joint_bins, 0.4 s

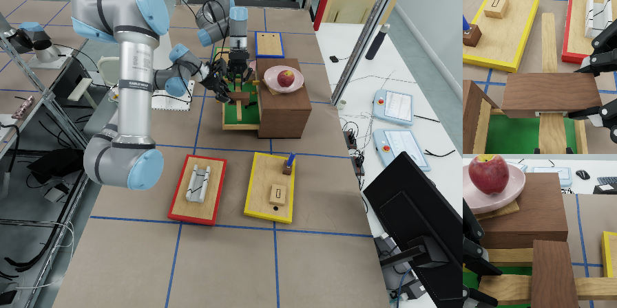R joints 15 -96 140 -79 59 73, 381 -293 256, 67 6 -74, 7 -100 -1, 43. L joints -27 -158 -80 -103 -113 6, 407 -222 261, 3 -45 -89, -100 -6 0, 28. Camera 415 -1131 1006, -2 57 -82, 100 5 1

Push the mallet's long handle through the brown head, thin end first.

128 128 128 128 128 128 6 128 125 132 127 128 128 0
